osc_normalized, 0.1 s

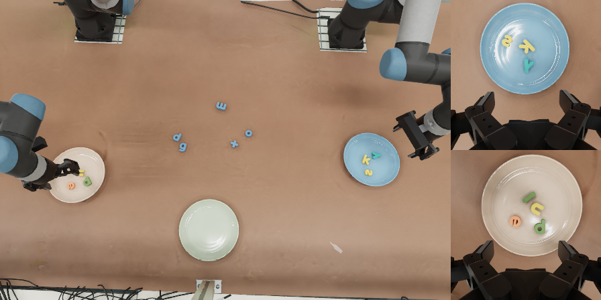R 687 -471 118, -1 0 -100, -51 86 0, 85. L 534 609 152, 0 1 -100, -92 -38 0, 85. Camera 873 43 1032, -31 0 -95, -3 100 1

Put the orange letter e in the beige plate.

[0.001, 0.014, 0.018, 0.000, 0.000, 0.000, -0.99, 0.000, 0.000, 0.000, 0.000, 0.000, 0.000, -1.00]
